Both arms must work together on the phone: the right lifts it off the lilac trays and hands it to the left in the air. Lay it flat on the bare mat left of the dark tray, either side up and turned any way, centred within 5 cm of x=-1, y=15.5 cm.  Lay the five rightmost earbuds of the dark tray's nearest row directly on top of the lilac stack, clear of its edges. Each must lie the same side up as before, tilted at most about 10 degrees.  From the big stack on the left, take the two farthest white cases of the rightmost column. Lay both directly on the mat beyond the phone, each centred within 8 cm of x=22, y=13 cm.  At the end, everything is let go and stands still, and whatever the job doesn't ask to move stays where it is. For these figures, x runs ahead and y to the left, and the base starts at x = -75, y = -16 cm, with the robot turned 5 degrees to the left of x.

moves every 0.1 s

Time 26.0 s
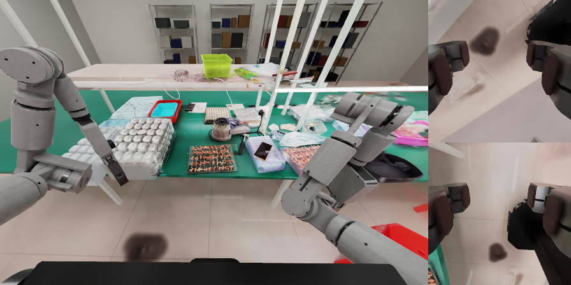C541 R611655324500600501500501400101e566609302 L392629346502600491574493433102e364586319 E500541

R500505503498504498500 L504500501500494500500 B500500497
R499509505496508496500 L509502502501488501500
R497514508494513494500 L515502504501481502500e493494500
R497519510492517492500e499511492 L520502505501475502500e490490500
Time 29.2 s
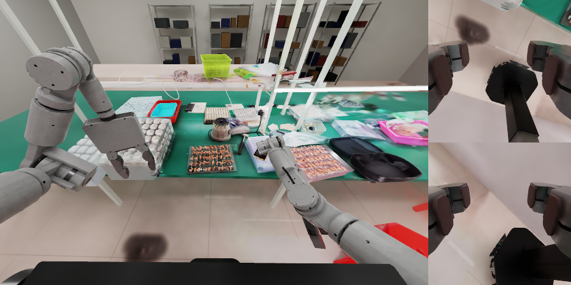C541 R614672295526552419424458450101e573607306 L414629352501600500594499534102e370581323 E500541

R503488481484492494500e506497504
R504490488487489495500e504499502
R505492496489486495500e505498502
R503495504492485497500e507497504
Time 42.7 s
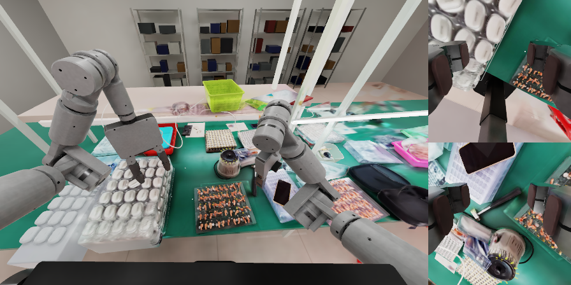C540 R569650356522596518423528443101e588607310 L433630349500600501583500556102e384580327 E500541

R523509491499530508500e514506499 L548509491500486500500
R523509492499531508500e518506499 L543508492500488500500
R525508492499530508500 L532506493500492500500
R524508492499531509500 L523504495500494500500
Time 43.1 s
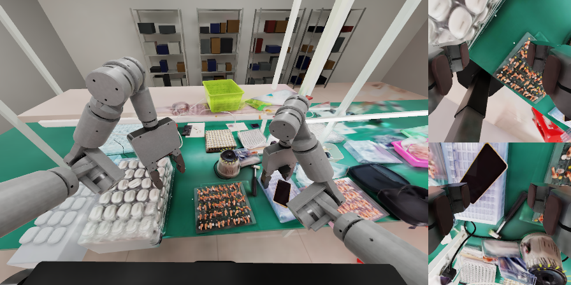C540 R579654352516598507403517485101e593611308 L450633346500600501572500569102e396582328 E500541

R524509491499531508500 L511502498500497500500
R524508491500530508500 L503500499
R524509492500531509500e521510494
R523510492499531509500e523510494
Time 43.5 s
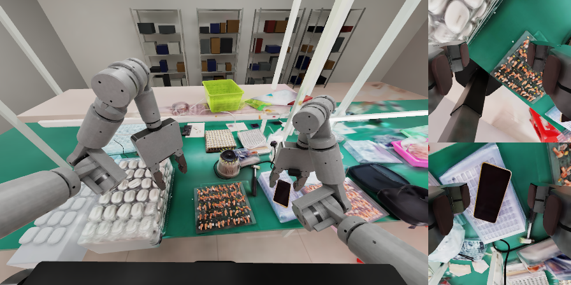C540 R589658348505600501405505532101e599616305 L452633346500600501571500571102e398582328 E500541

R521524493499524506500
R515539495499517504500
R508535496499509503500
R503526497
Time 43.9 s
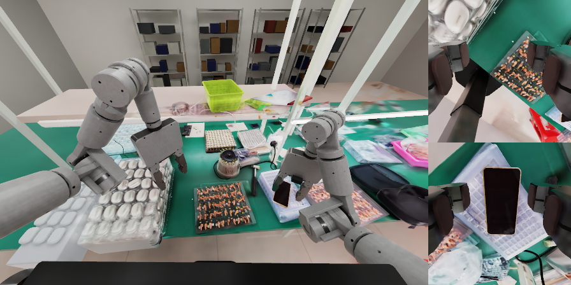C540 R594671346499600500414500552101e605624298 L452633346500600501571500571102e398582328 E500541

R501514499
R501504498
hold
hold
R499509505
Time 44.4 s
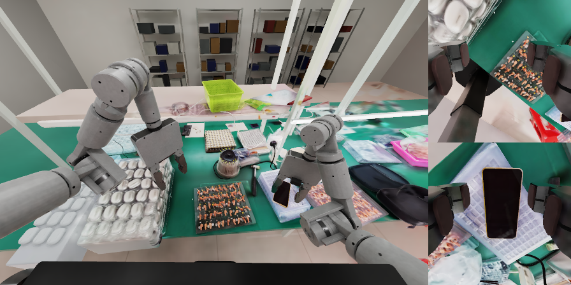C540 R594674347499600500414499552101e606626296 L452633346500600501571500571102e398582328 E500541

R498519509500501499500
R499523504
R499524501
R500519499
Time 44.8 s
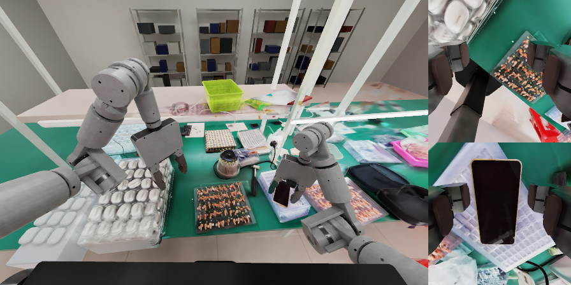C540 R593682349500600500415500552101e607629293 L452633346500600501571500571102e398582328 E500541

R500512499
R500505499
hold
R500500500500500500482
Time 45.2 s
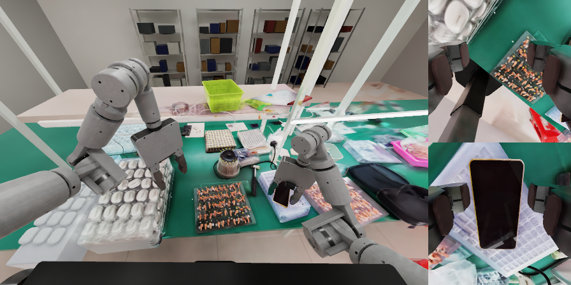C540 R593685349500600500415500552094e608630291 L452633346500600501571500571102e398582328 E500541

R500500500500500500482
R501501500500500500485
R501502500500500500485
R500502500500500500482
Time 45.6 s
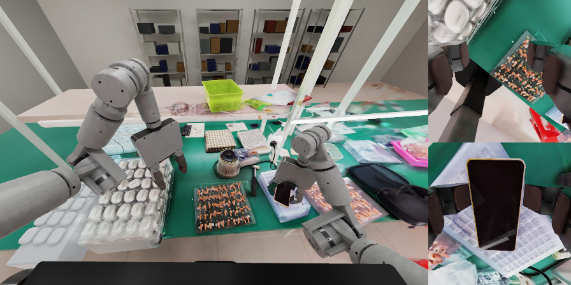C540 R594685348500600500415500552068e608630291 L452633346500600501571500571102e398582328 E500541

R499502500500500500492
R500501500500500500492
R500500500500500500492
R500494500
R500487500
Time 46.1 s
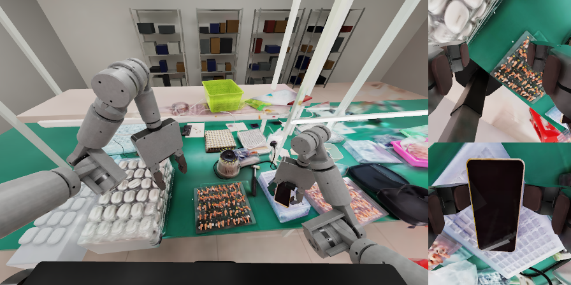C540 R594685348500600499415501552068e608630291 L452633346500600501571500571102e398582328 E500541

R500481501
R499477502
R499479502
R499483501
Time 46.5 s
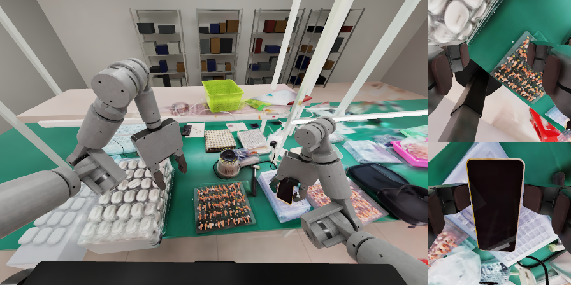C540 R594676348501600499415501553068e607626295 L452633346500600501571500571102e398582328 E500541

R499491501
R499498501
hold
hold
R490492500 L510502503499498499500
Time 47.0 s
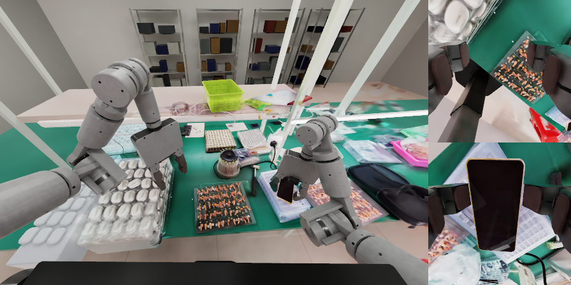C540 R594674348501600499415501553068e605625297 L452634346500600500570500571102e399582328 E500541

R479484500500498500490 L520503505498496498500
R463483498500486500490 L534505508496495497500
R450485496500477500490 L544506511494493496500
R448489494500471500490 L550507511494492495500
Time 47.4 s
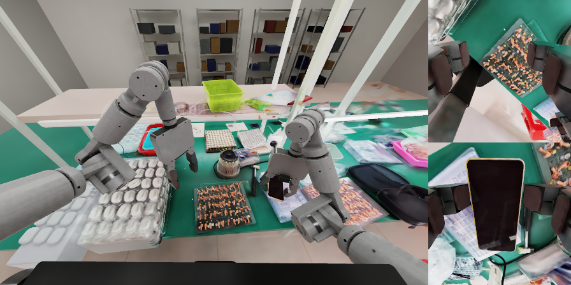C540 R577668347500600500405500530068e596621301 L468637349505600493563502577102e407579328 E500541

R449493493501467500490e492489508 L553507512494492495500
R448495493500466500490e495487509 L555508513493492495500
R451496493500466500490 L554509512493491495500
R450495494500466500490 L546516506495493496500
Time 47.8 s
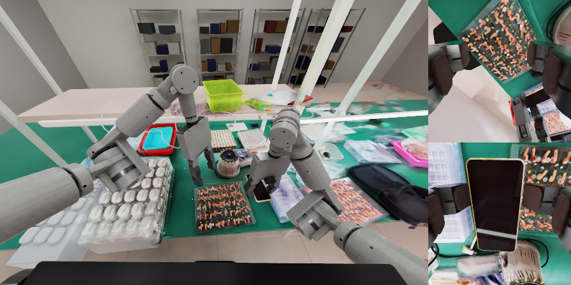C540 R555666344500600499402500479068e591615305 L491641354514598485554505584102e419574327 E500541

R449495493500466500490 L538524499496496498500
R450494493500467500490e486479512 L523523495498498499500
R449494493501466500490e486476513 L512520494e499505500
R454495494501468499490 L505511497e495497502
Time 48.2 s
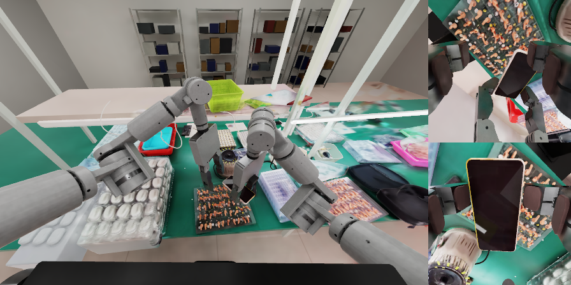C540 R533664342500600500426500433068e584607309 L501649353517597483552506585102e423575325 E500541

R456495495500471500490 L500502500
R467496496500479500490
R478498497500485500490
R489499499500492500490
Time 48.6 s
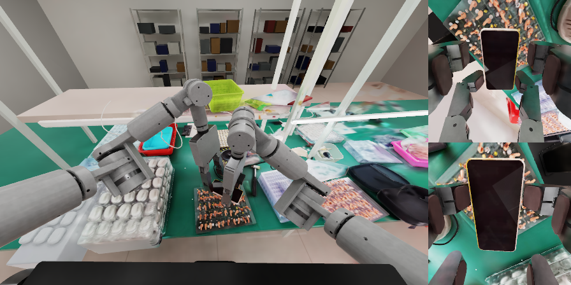C540 R520663340500600499448499414068e578601311 L500650353517597483552506585102e422575326 E500541

R497499500
hold
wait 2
L504509497
L508518493
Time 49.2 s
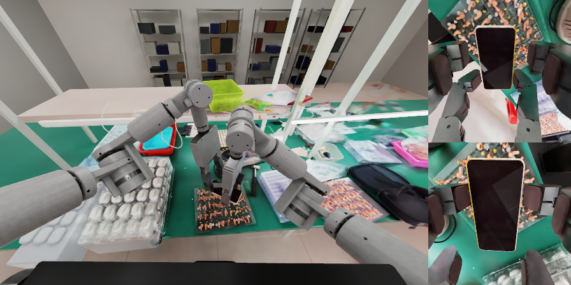C540 R519663340499600499450499414068e578601311 L501651353517597484551505586102e422576325 E500541

L508520492500499500500
L507520494
L504517495
L502515496
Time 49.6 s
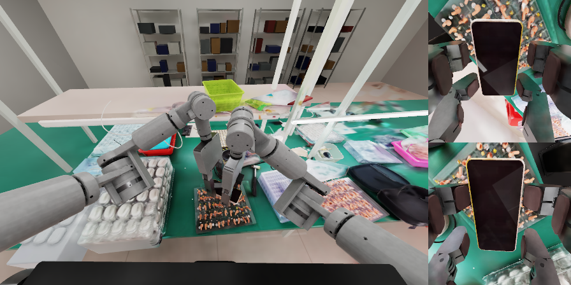C540 R519663340499600499450499414068e578601311 L504660350517597484550506586102e423582324 E500541

L501508498
L500502499
L501500500500500500481
L500500500500500500481e498495502
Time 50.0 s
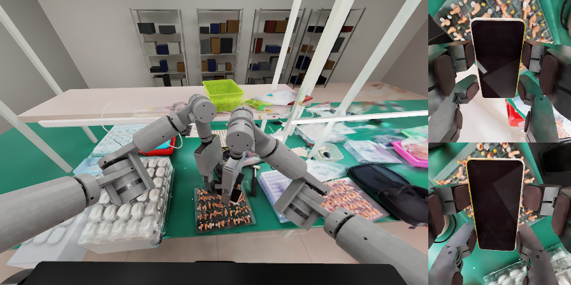C540 R519663340500600499450499414068e577601311 L504661349517597483550506586084e423583324 E500541

L500501500500500500485e497496502
L500502501500500500487
L501501500500500500485
L501501499
